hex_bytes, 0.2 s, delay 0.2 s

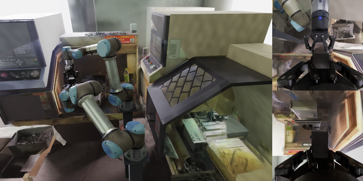R -619 710 1472, -14 12 98, -99 0 -14, 52. L -619 679 1479, 1 99 -12, -99 0 -13, 52. Camera 1223, 0 47 88, 100 0 0

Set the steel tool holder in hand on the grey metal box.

7FD7FC8128027BC809DCA7EF7FC7FB7FF7C57EDDB7
